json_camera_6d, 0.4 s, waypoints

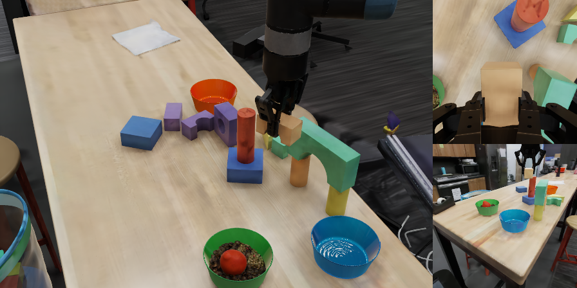R 115 -39 950, -1 80 60, 64 -46 62, 29. Camera 729, 0 -80 -60
{"arm": {"position": [0.115, -0.039, 0.950], "rotation": [-0.771, -0.386, 0.506, 0.637, -0.460, 0.619], "gripper": 0.029}}

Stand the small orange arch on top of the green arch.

{"arm": {"position": [0.207, -0.072, 0.935], "rotation": [-0.558, -0.497, 0.664, 0.830, -0.338, 0.444], "gripper": 0.000}}
